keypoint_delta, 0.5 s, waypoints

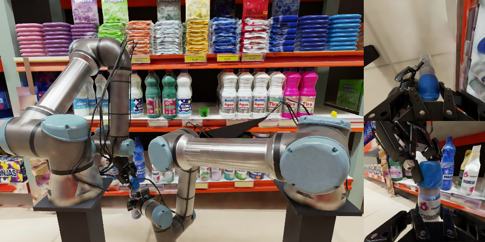R -248 643 933, -54 27 80, 83 0 57, 48. L -247 561 933, 45 89 -9, 25 -3 97, 54. Camera 866, 0 25 97, 100 2 0

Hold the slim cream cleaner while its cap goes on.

R500500500533500523466501477 L501508501490500461510498538
